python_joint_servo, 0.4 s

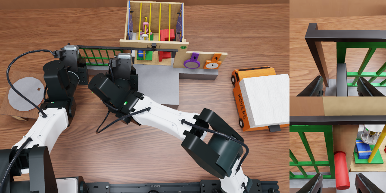R joints 55 119 82 -7 51 36, 406 93 138, 90 -7 -43, -8 -100 0, 39. L joints 2 88 39 20 5 4, 430 254 139, 88 -6 -47, -6 -100 0, 37. Camera 32 31 893, 33 0 -94, -2 -100 0
right.servo_j([0.956, 2.081, 1.438, -0.116, 0.889, 0.632])
right.gripper.move(0.039)
left.servo_j([0.042, 1.528, 0.684, 0.355, 0.093, 0.064])
left.gripper.move(0.037)

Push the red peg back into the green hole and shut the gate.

right.servo_j([0.933, 2.106, 1.448, -0.090, 0.854, 0.603])
right.gripper.move(0.040)
left.servo_j([0.040, 1.554, 0.684, 0.390, 0.091, 0.063])
left.gripper.move(0.035)
